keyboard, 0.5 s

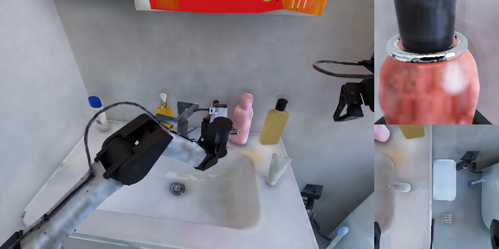R 368 248 327, 5 90 44, 99 0 -10, 98. L 105 465 607, 5 6 100, 100 0 -5, 45. Camera 554, 0 63 77, 100 0 0

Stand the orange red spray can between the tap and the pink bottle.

L> z20
